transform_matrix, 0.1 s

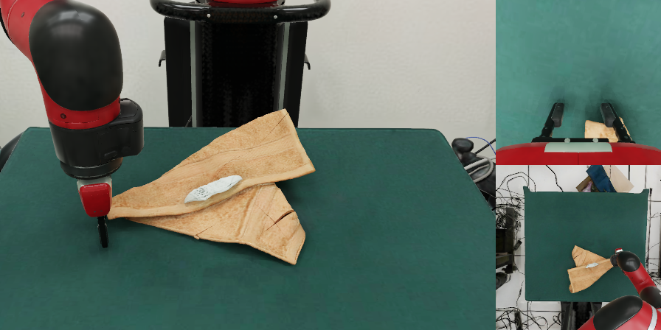R 545 -207 17, 0 0 -100, -98 -22 0, 42. Camera 1126 -54 516, -82 6 -56, 5 100 3
matrix: 0.222 -0.975 0.002 0.545 -0.975 -0.222 -0.004 -0.207 0.005 -0.001 -1.000 0.017; gripper: 0.042

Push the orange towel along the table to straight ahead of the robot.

matrix: 0.213 -0.977 0.003 0.544 -0.977 -0.213 -0.004 -0.199 0.005 -0.002 -1.000 0.018
